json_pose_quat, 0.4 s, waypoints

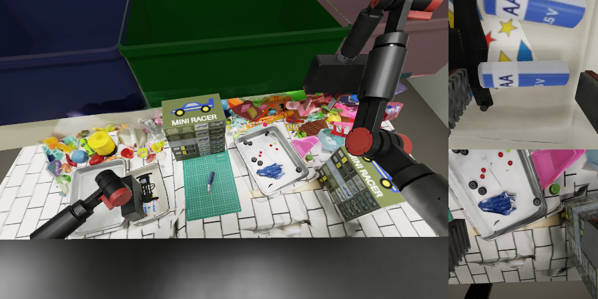R 549 -302 349, 0 0 -100, 0 -100 0, 70. L 334 326 -7, 0 -1 -100, -94 -33 0, 62. Base. Head 0 58. Camera 109 -1 792, 53 -1 -85, -1 -100 0
{"right": {"position": [0.549, -0.302, 0.349], "rotation": [0.000, -1.000, -0.001, -0.002], "gripper": 0.070}, "left": {"position": [0.334, 0.326, -0.007], "rotation": [0.003, 0.816, -0.578, 0.002], "gripper": 0.062}, "base": [0.000, 0.000, 0.000], "head": [0.000, 1.012]}

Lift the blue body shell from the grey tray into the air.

{"right": {"position": [0.549, -0.302, 0.350], "rotation": [0.001, -1.000, 0.000, -0.004]}, "left": {"position": [0.334, 0.324, 0.025], "rotation": [-0.001, 0.815, -0.580, 0.004]}, "base": [0.000, 0.000, 0.001], "head": [0.000, 1.009]}
